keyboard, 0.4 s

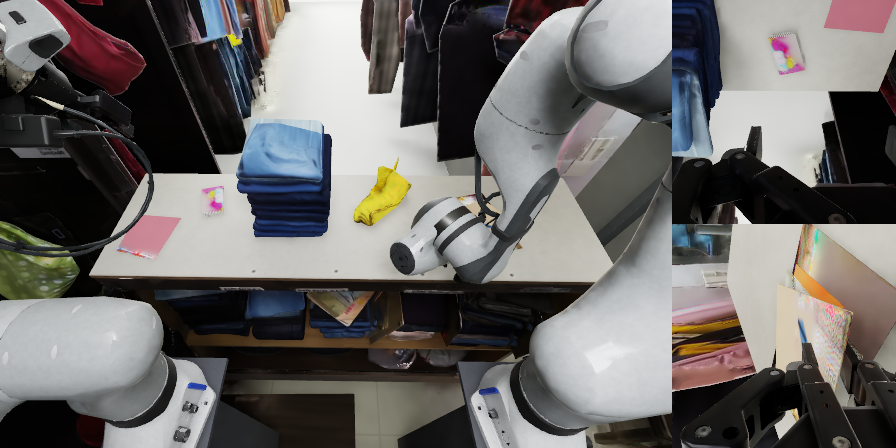R 378 671 504, 74 44 51, -36 90 -26, 21. L -408 312 460, -1 88 47, -100 -2 1, 88. Camera 705, -1 78 63, 100 1 0

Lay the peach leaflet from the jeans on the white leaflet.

R> a37 s25 j1
